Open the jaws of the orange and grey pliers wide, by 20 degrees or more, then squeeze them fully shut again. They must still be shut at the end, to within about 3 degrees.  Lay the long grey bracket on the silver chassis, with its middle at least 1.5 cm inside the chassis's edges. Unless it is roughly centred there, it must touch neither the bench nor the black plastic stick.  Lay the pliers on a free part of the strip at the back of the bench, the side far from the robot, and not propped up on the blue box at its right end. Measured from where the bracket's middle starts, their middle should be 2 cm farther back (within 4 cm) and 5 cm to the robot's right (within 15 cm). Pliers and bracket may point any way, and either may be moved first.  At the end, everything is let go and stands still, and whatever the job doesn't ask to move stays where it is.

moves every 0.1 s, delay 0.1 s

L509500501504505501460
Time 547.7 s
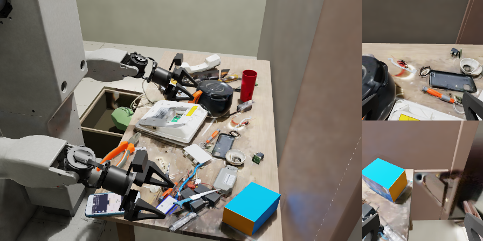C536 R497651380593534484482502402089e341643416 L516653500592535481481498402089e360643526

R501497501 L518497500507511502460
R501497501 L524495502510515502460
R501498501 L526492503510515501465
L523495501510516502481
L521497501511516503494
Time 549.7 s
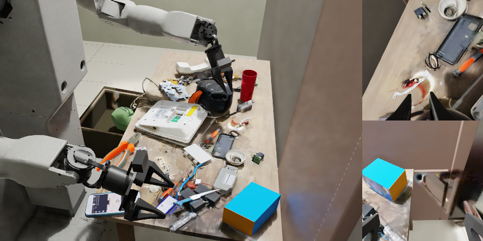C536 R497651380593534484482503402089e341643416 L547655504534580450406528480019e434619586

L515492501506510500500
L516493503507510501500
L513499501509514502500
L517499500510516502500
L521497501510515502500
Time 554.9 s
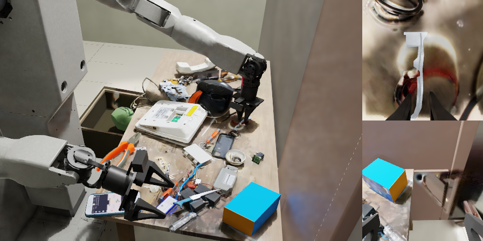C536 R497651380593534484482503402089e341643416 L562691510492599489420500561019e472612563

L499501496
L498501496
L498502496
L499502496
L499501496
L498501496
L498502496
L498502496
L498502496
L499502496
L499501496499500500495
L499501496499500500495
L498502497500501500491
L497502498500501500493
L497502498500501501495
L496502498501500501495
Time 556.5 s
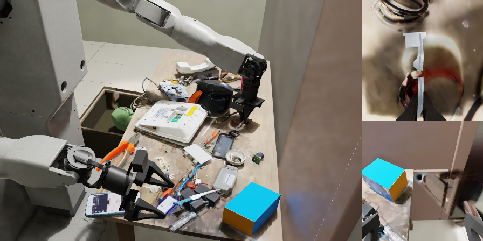C536 R497651380593534484482503402089e341643416 L563691509493599488421502561006e472612563

L496502499501500501495
L496501499
L497501499500501501505
L496502499
L496502499
L497502499
L497502499
L496502499
L497501499
L497501499
L497502499
L497502499
L496501499
L496501499
L497502499
L494501500502501502500
L490499501502502503500
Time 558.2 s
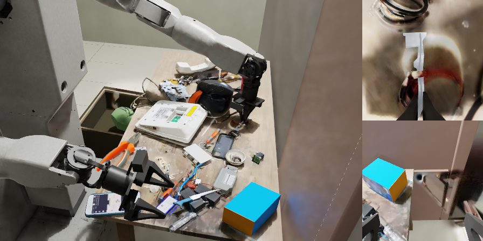C536 R497651380593534484482503402089e341643416 L563691509493599488421501561005e472612563

L488498503503503503500
L489498503503503503500
L491490503
L494483502
L495468501
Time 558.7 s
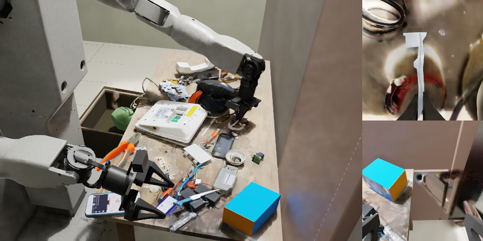C536 R497651380593534484482503402089e341643416 L558688510488599492423496564005e472610566

L496457502
L495447505
L495442507
L487457515
L479474521e487475536
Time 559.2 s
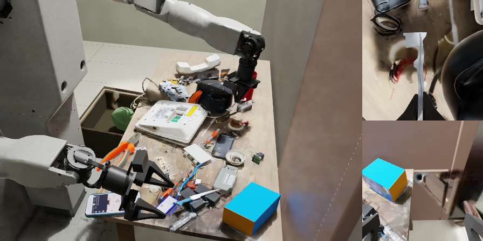C536 R497651380593534484482503402089e341643416 L555665512489599492423497564005e469603576

L472485524e482475538
L471491528501499500500
L474492527
L470497526499498499500
L478501518
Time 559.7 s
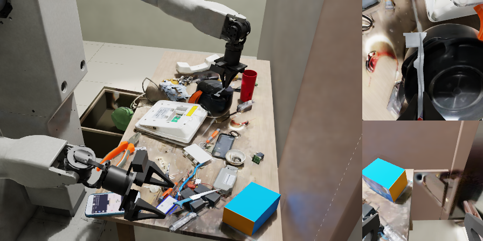C536 R497651380593534484482503402089e341643416 L542661523490599491422498563005e460594591

L477502518
L475500518
L468499522500499500500
L479500520
L479500519
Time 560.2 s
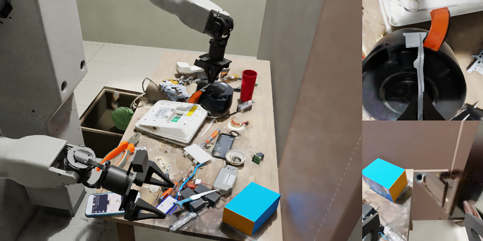C536 R497651380593534484482503402089e341643416 L529662533490599491422497562005e450587602

L476499518499499500500
L468499522499499500500
L478500521
L479500520
L475500517499499500500
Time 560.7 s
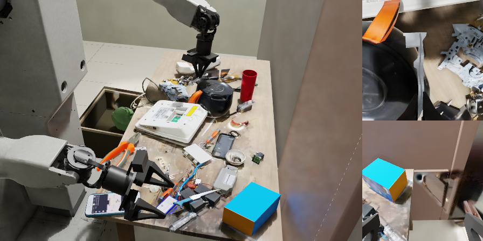C536 R497651380593534484482503402089e341643416 L520662541492599490420499560005e440577610

L467500522
L477500521
L479505518501499500500
L476510515
L468513521500499501500
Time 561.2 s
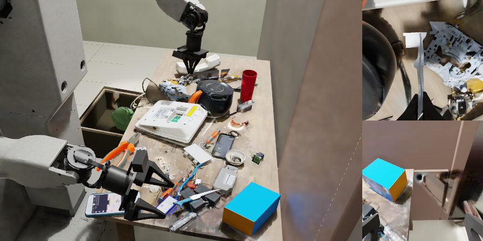C536 R497651380593534484482503402089e341643416 L510663549494599488420503559005e433567615

L477509518
L487515511
L490524506
L487528506
L485523506
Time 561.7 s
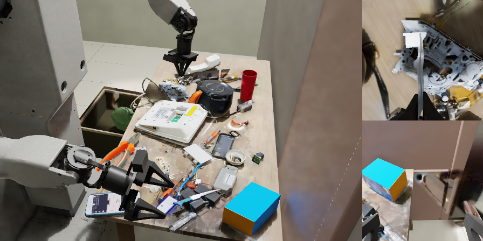C536 R497651380593534484482503402089e341643416 L501673556493599489419501559005e429562617

L493517502
L498515500
L497515499
L496513498
L496511499
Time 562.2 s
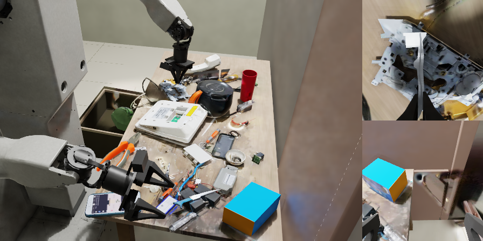C536 R497651380593534484482503402089e341643416 L499680557492599489419500559005e429565616

L498508499
L498507499
L497507499
L497508498
L497507498
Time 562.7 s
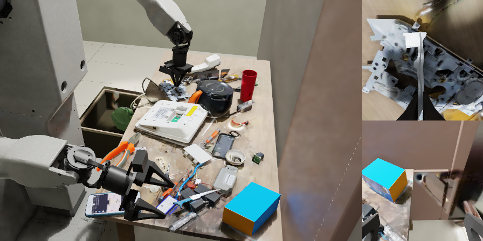C536 R497651380593534484482503402089e341643416 L498684558492599489419500558005e430567616

L498504498
L498502499
hold
hold
L499500498
